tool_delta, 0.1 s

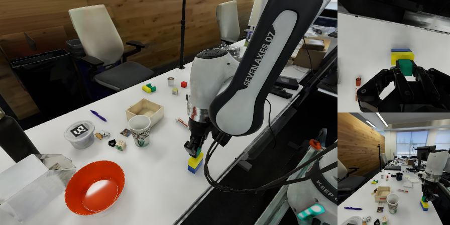R 91 484 387, -1 100 0, -60 -1 -80, 29. Camera 572, -1 63 78, 100 1 0

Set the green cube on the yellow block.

R506499499500500501471
